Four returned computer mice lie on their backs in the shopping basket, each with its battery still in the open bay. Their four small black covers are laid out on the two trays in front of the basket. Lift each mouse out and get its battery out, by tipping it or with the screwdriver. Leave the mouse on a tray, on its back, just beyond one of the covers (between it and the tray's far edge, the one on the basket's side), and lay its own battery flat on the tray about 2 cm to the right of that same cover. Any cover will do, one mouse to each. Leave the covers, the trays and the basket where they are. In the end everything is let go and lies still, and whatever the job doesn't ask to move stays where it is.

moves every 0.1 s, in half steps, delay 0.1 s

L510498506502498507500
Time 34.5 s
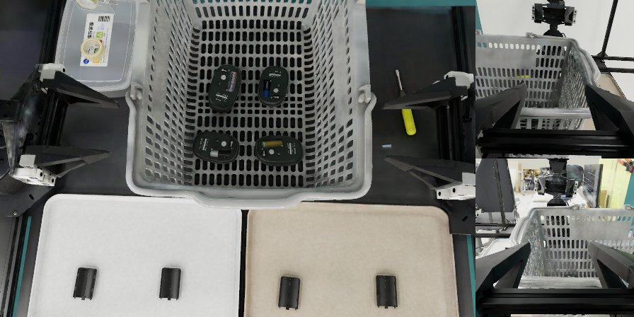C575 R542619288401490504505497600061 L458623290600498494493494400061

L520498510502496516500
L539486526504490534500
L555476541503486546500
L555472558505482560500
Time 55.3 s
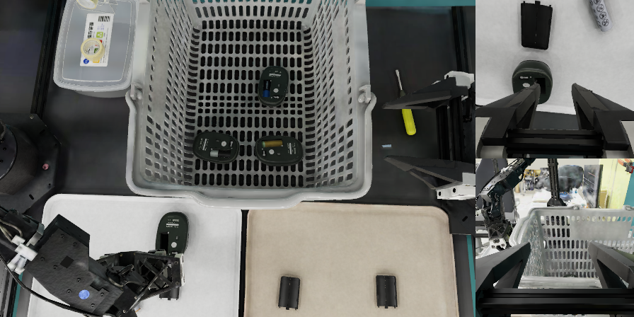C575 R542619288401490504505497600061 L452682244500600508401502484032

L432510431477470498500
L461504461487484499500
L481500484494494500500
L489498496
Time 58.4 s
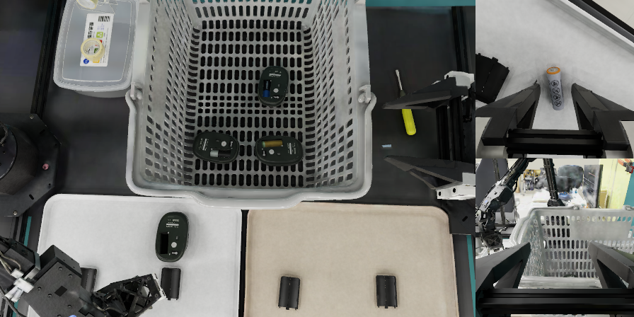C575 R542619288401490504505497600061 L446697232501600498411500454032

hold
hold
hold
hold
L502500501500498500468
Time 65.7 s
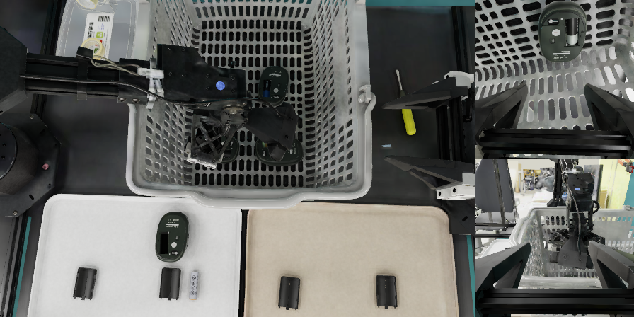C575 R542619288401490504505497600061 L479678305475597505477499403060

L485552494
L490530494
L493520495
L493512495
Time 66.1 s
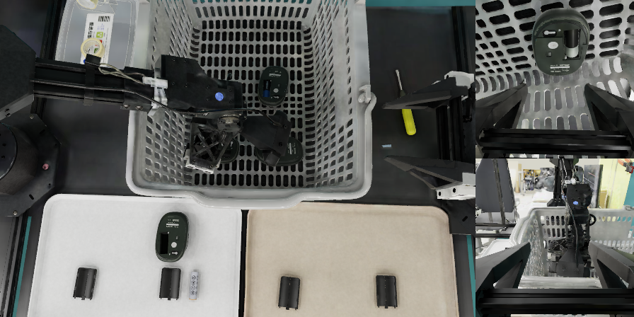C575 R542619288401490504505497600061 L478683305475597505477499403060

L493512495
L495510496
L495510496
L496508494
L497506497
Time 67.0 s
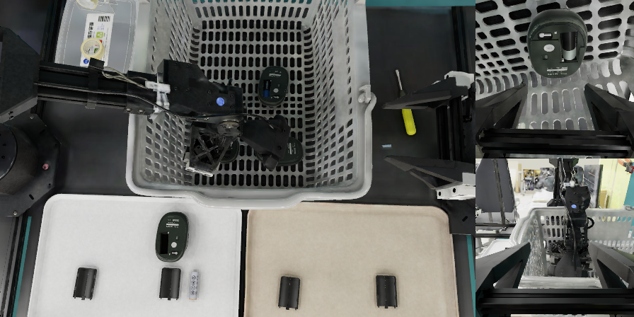C575 R542619288401490504505497600061 L478685304473596505478499403060

hold
L503506499
L504514500
L507528498
L508536497
L511536494500502500500
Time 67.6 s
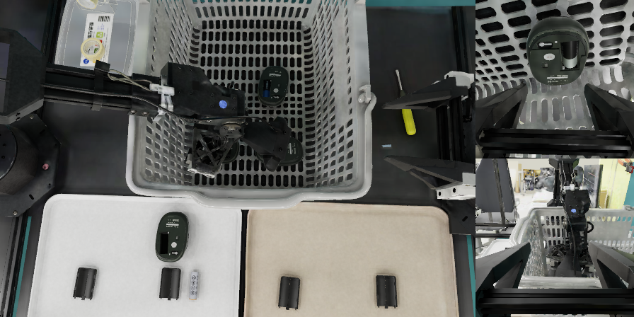C575 R542619288401490504505497600061 L479689304473596505478499403060

L516530493
L524520494
L534508494
L534500494
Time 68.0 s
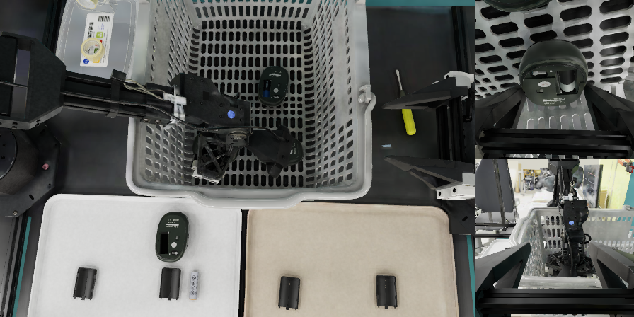C575 R542619288401490504505497600061 L481694303472596506477499403060

L528496494
L520494497
L514492501
L511490500
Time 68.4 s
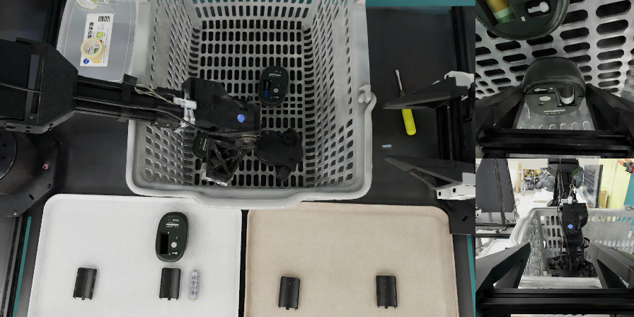C575 R542619288401490504505497600061 L483695302472596506477499403060

L511492500
L511492500
L510494502
L506494502
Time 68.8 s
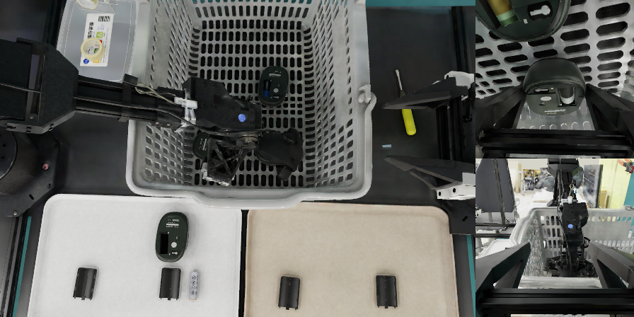C575 R542619288401490504505497600061 L484694302473596506477499403060

L504496500
hold
hold
hold
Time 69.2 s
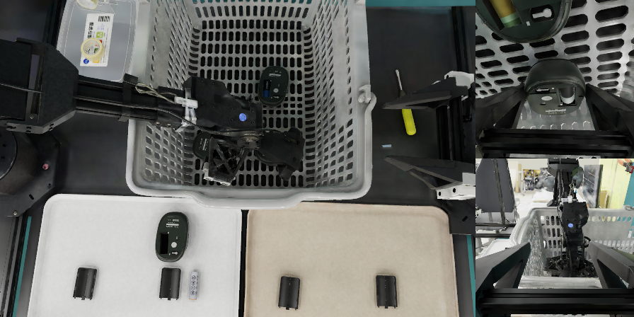C575 R542619288401490504505497600061 L485694302473596506477499403060

hold
L500498500501500498460
L500498500501500498460
L500498500500500500460
L500498500500500500460
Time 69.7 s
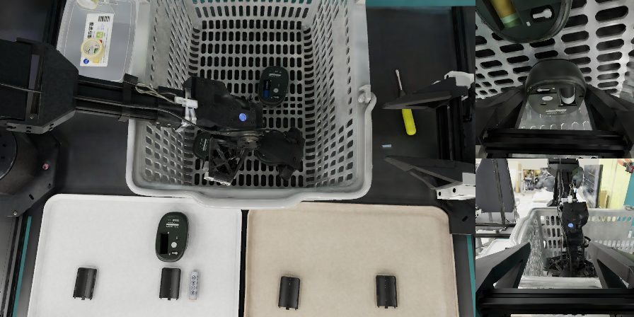C575 R542619288401490504505497600061 L485694302473596506477499403056

L500500500500500500460
L502490501
L500482500
L501454503
L506428502500500496490
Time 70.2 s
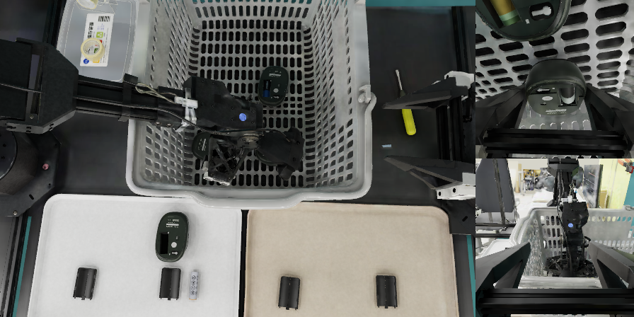C575 R542619288401490504505497600061 L484692302472596506477499403056

L510386506498500489490
L512362509498500484490
L511340511496500477490
L510330513495500474490
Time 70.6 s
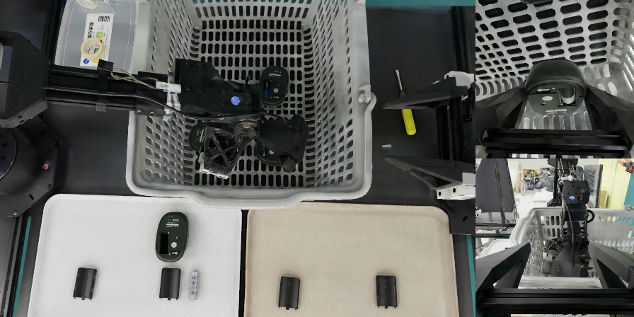C575 R542619288401490504505497600061 L485672302479598505477500403056

L509322516493500474490
L507318516493500474490
L504324506496496473490
L502328494497494469490
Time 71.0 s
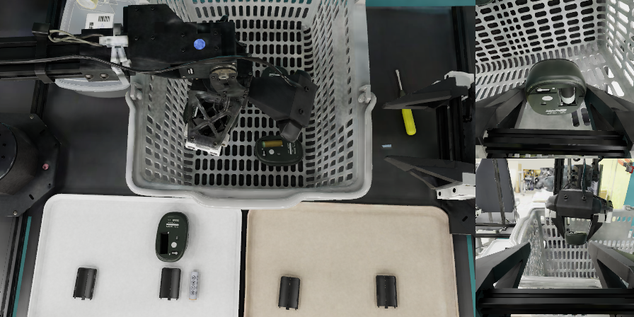C575 R542619288401490504505497600061 L487642303493600502477500403056

L497350458497486463490
L491368424494478459490
L484402380491490456490
L482428353490502455490
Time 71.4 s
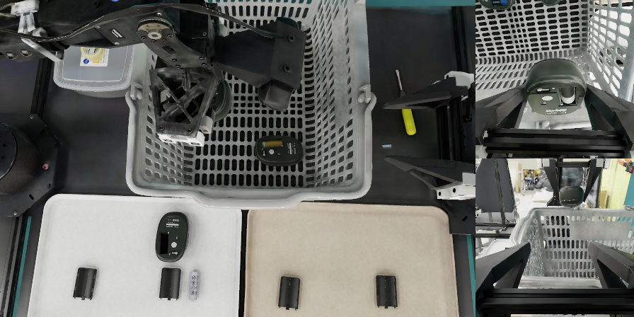C575 R542619288401490504505497600061 L486619293516599500489501401056

L472468341490522460490
L467494337490538464490
L461526346491544469490
L460546356491544473490
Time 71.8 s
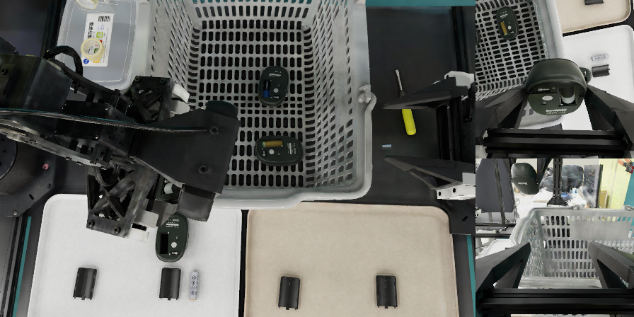C575 R542619288401490504505497600061 L480616264538592488470500405056

L455578367490540477490
L452598376489538479490
L438612388490536481490
L428618397490536481490
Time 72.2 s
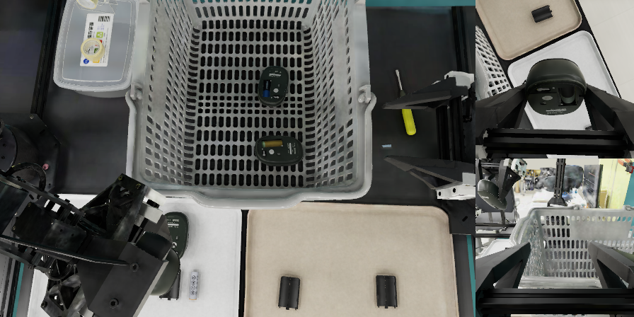C575 R542619288401490504505497600061 L471630242545585472449499414056

L426616413488534480490
L428616425488530482490
L458614443484520481490
L482612452482514480490
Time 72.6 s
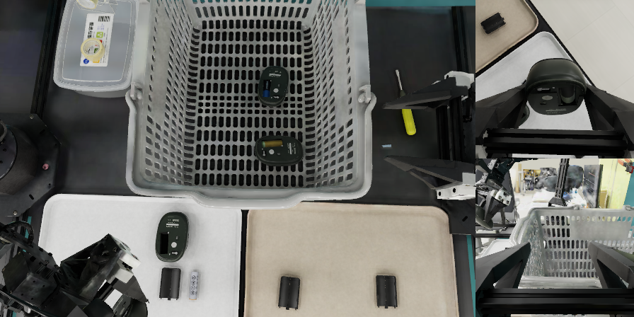C575 R542619288401490504505497600061 L458649227548576457434499425056

L507616466483506478490
L516622476483504478490
L505616487479504477490
L496612500478502474490
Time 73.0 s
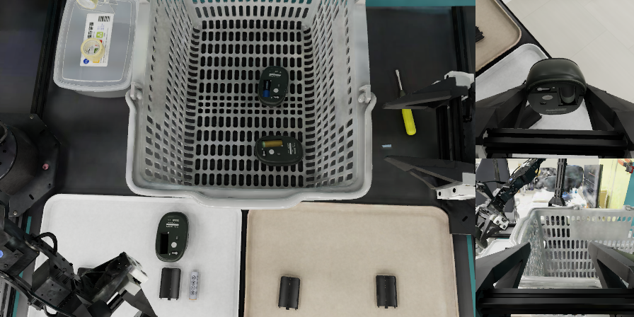C575 R542619288401490504505497600061 L460667222557562446432499427056

L485596516476500474490
L476582523476500474490
L476560523476500474490
L479546520476500474490
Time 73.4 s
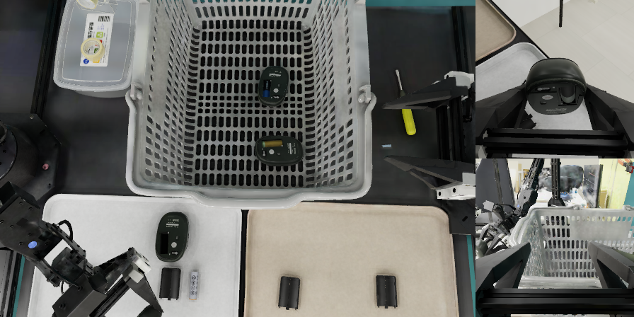C575 R542619288401490504505497600061 L459679224567541438432499427056

L485532511477500472490
L490524509476500474490
L489516511478500474490
L484514513481500478490
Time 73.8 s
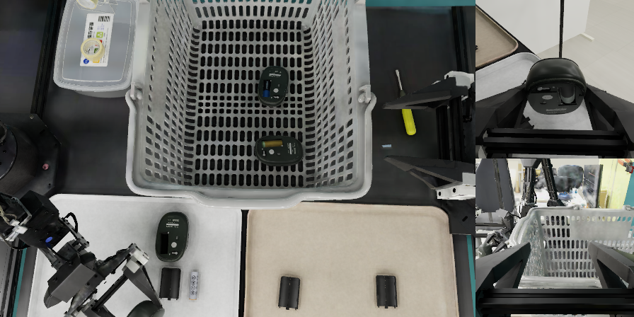C575 R542619288401490504505497600061 L458681225572520433432499427056

L483514515487500484490
L482514514493500491490
L486514514
L487516510
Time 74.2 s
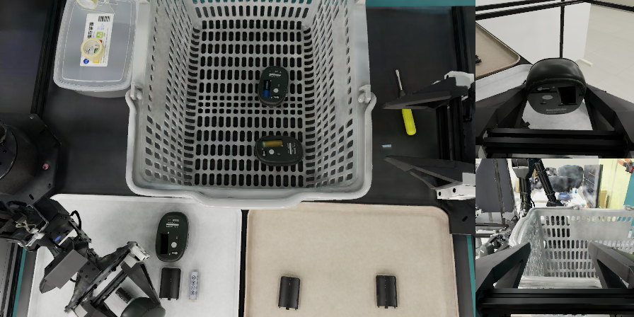C575 R542619288401490504505497600061 L457681225573504432432499426056

L487516510
L489518511
L488516508
L492512505
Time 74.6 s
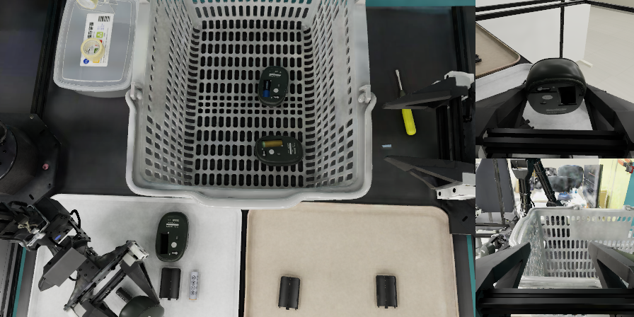C575 R542619288401490504505497600061 L457682226573505432432500426056

L494508504
L497506503
hold
hold
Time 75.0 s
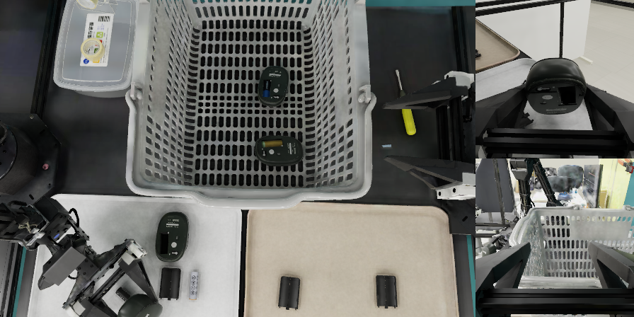C575 R542619288401490504505497600061 L456683226573507432432500427056

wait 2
L503494497504502501490
L504490495507502505490
L506474496510500513490
L510460497515498517490
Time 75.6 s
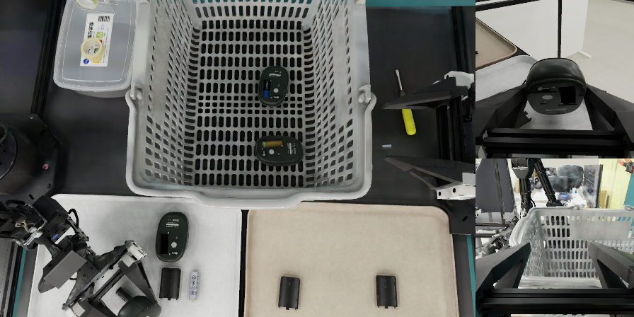C575 R542619288401490504505497600061 L456683226572513432431500428056

L506456500523498524490
L502458505527498530490
L498466510530498533490
L497470514532498534490
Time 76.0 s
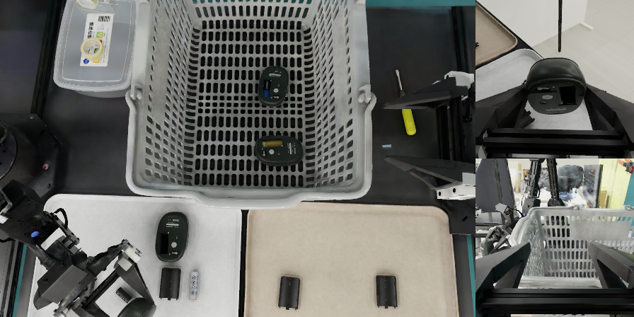C575 R542619288401490504505497600061 L455678226569533435431500427056

L491468518533498536490
L487464523533498536490
L479470533536496540490
L472478539539496543490
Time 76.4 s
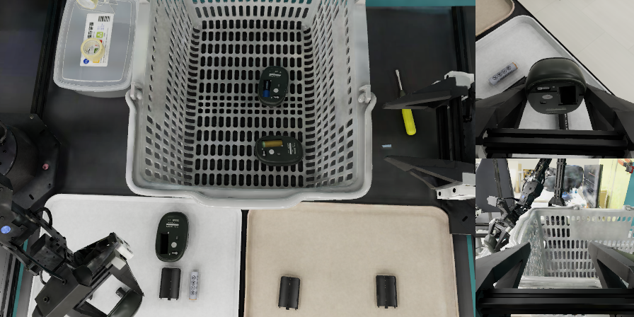C575 R542619288401490504505497600061 L449676232554566448431500428056

L466486545543496549490
L462492549546496552490
L457490554550502549490
L455486555549508545490
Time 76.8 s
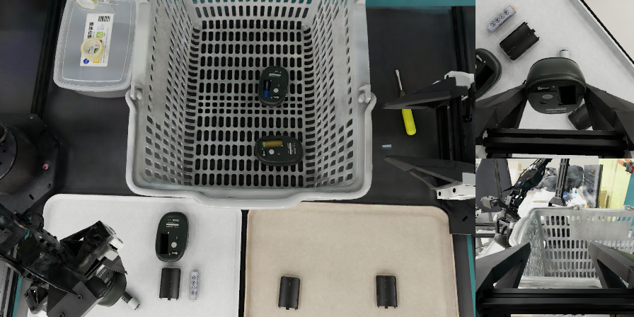C575 R542619288401490504505497600061 L440678242529592473431500428056

L460492549546526535490
L466500545545540528490
L473510537541552520490
L475516531538562517490
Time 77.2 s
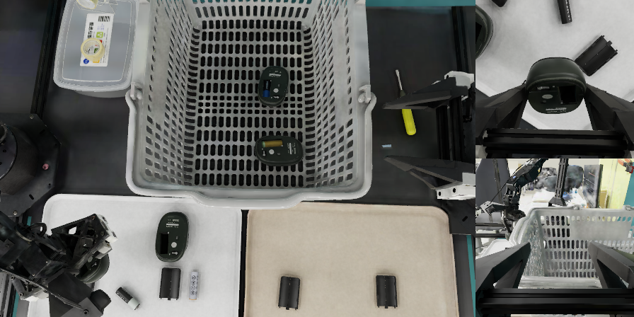C575 R542619288401490504505497600061 L432679252507600498416504446056

L475520527535568516490
L477522527535568516490
L479528526532560512490
L477534525530552512490
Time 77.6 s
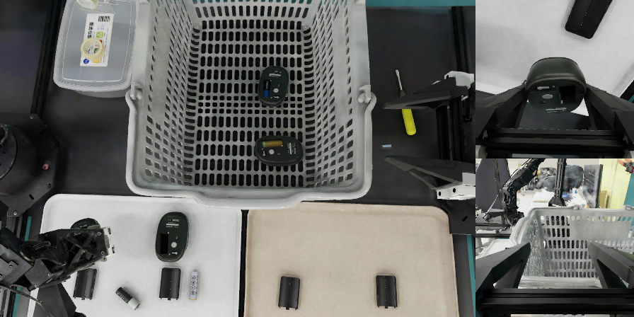C575 R542619288401490504505497600061 L427684258501599517401504486056

L484540519521536508490
L491542512513522505490
L499536504506510502490
L500530500504504501490
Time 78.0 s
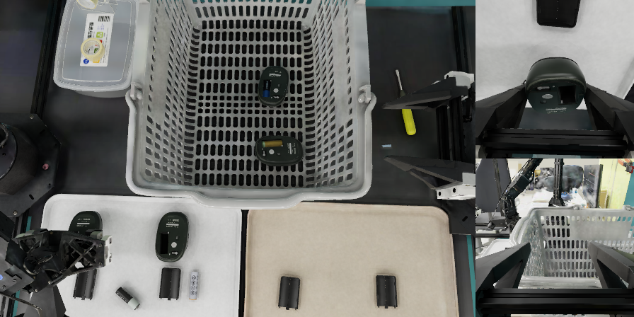C575 R542619288401490504505497600061 L424692261501597526400500503056

L501520498
L499512497
L501506498
L501500498
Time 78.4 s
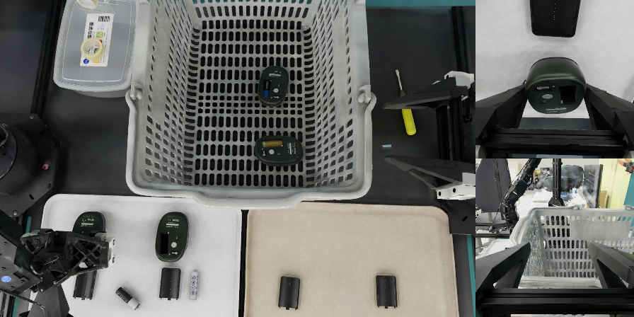C575 R542619288401490504505497600061 L424695261501596526400500504056

hold
hold
hold
hold
hold
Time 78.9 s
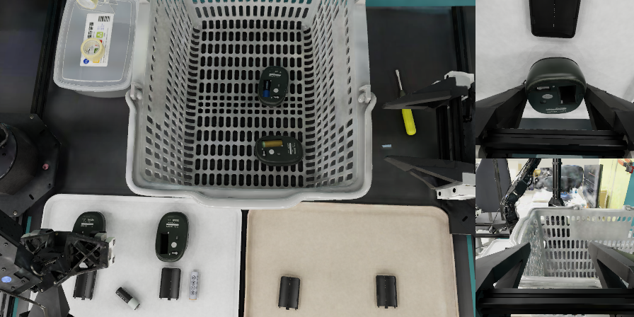C575 R542619288401490504505497600061 L424695261501596527400500504056

hold
L502498494
L502498494
L503498497
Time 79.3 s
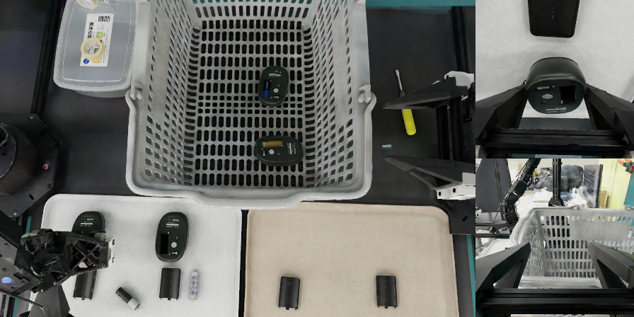C575 R542619288401490504505497600061 L424695261501596527400500504056

hold
hold
hold
L501500498500500500514
L501500498500500500505
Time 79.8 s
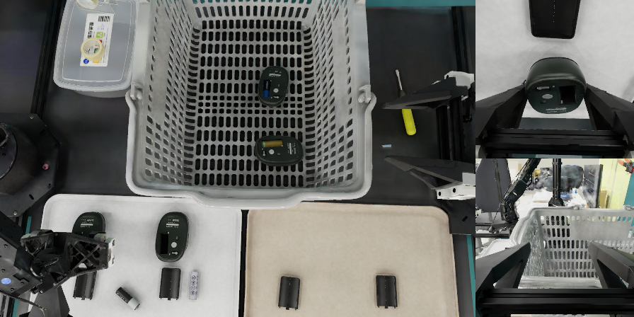C575 R542619288401490504505497600061 L424694261501596527400500504056

L500500500500500500505
hold
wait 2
L502492501
L503484499
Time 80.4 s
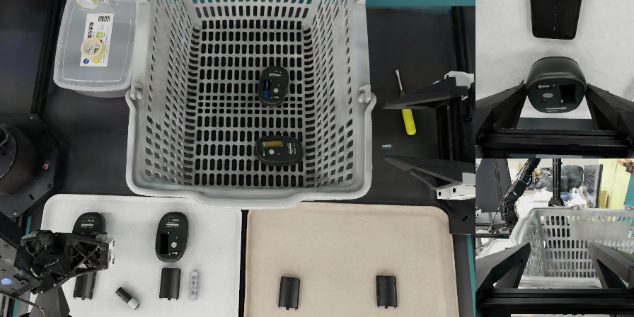C575 R542619288401490504505497600061 L424694261501596527400500504060

L503462497
L504442495
L510434485494500500500
L516436474490500498500
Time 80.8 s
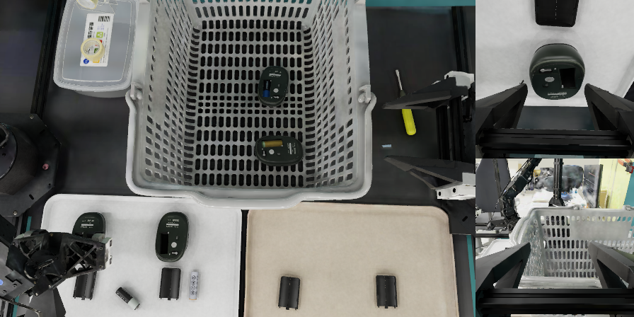C575 R542619288401490504505497600061 L425687260501596527400500504060

L536452445482492497472
L554468422473484498472
L570492403467468498483
L578510393463454496500
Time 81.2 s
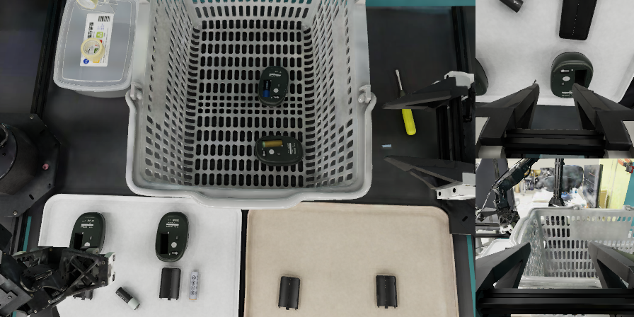C575 R542619288401490504505497600061 L432681248500599515400500495032

L567514410468456494500
L555510431474464494500
L532502461486480497500
L518498481492490499500
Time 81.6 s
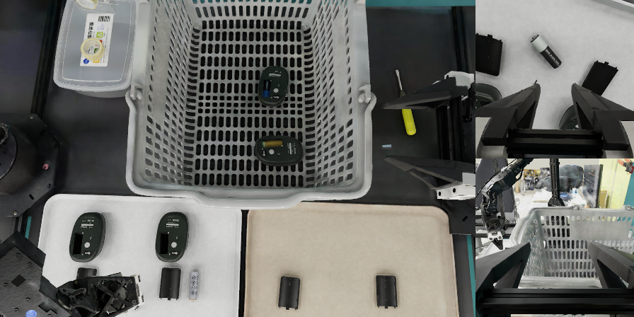C575 R542619288401490504505497600061 L441684235500600500403500474032

L510496495496496500500
L509496499
L509494499
L507494498
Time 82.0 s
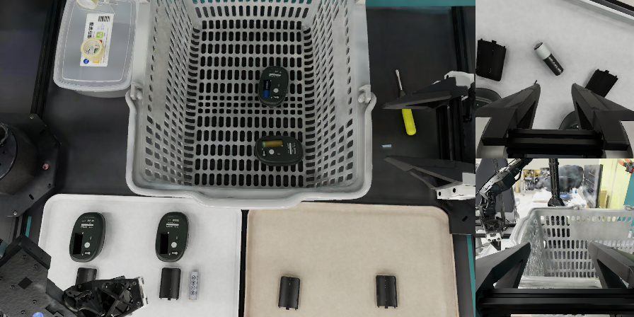C575 R542619288401490504505497600061 L442684234500600499404499473032

L507494498
L504496500
L503498499
hold
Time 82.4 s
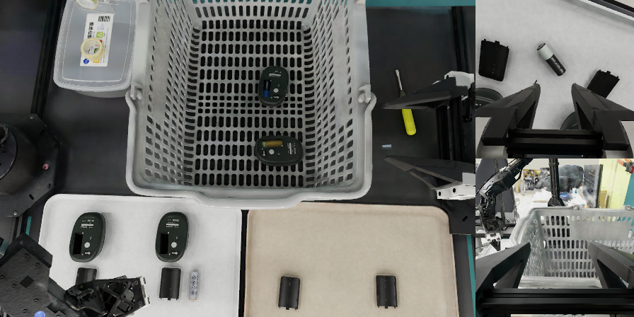C575 R542619288401490504505497600061 L442683234500600499404499472032

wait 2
L501502498499488497500
L503508499499474497500
L505518498500448500500
L505530498502432501500
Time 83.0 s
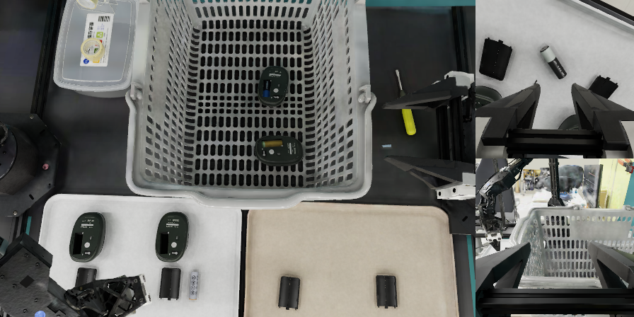C575 R542619288401490504505497600061 L443684233502600497410500457032

L504540500503428503500
L507542498502430501500
L504540501502452501500
L501542503502474501500
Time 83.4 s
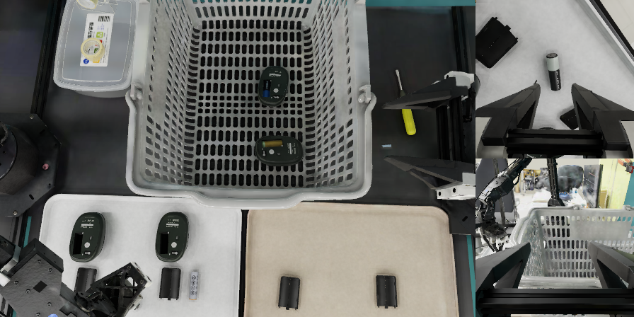C575 R542619288401490504505497600061 L445689231502600497435499424032

L498542506502488501500
L495544509503494503500
L494536510
L491532512
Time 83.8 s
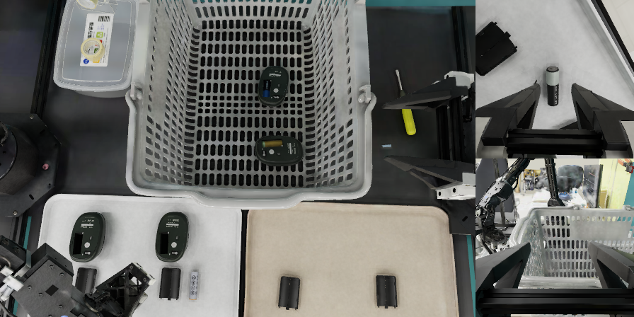C575 R542619288401490504505497600061 L446695231503600497438499422032

L489522511
L491516512
L490514513
L491512512
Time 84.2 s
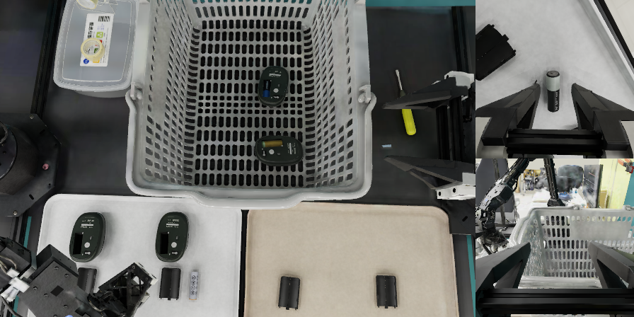C575 R542619288401490504505497600061 L446696231503600497438499422032

L490512513
L489512511
L492508510
L496504505
L499502504
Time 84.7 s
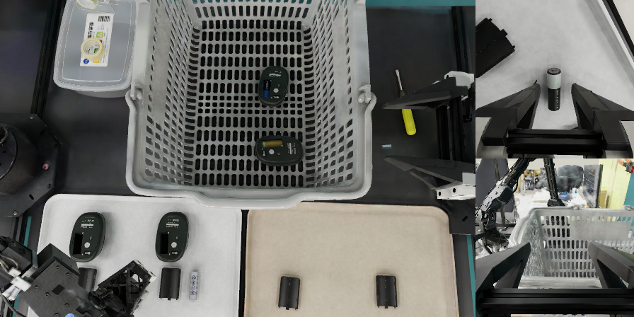C575 R542619288401490504505497600061 L445697232502600498438499421032

hold
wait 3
L498500499500500500468
L501500498500500500468
L500500500500502500482
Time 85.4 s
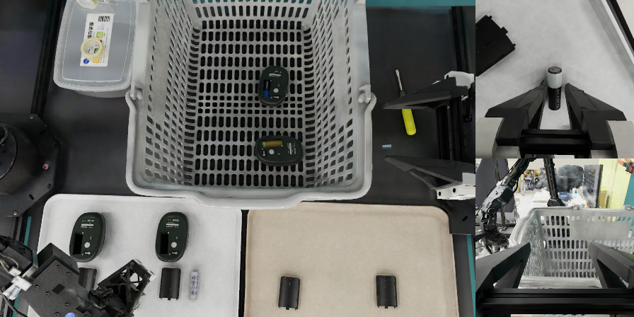C575 R542619288401490504505497600061 L445697232501600498439499421013

L501500498500500500488
L501500498500500500488
L501500498500502500488
L501490498
L501480498
L498462499500508500490
L499442497497516497490
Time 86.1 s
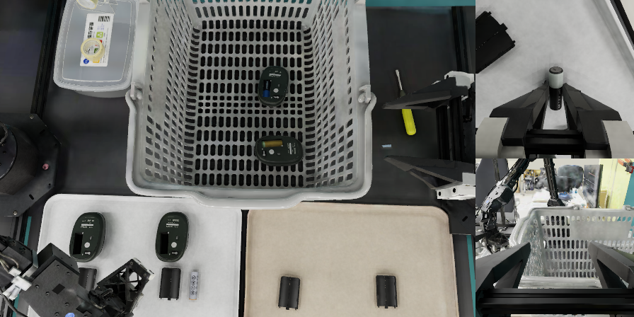C575 R542619288401490504505497600061 L444697233499600500438500422013

L494442498495544496490
L488452504495566496490
L477470508495584496490
L467482513497592497490
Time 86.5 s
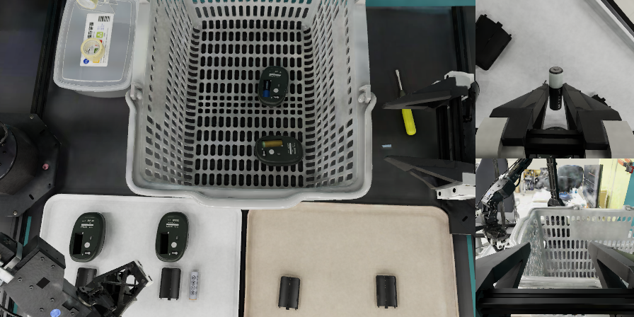C575 R542619288401490504505497600061 L442690236500600499414499448013

L465490512498590499490
L466494510496588499490
L474510507496564499490
L480524501496542499490
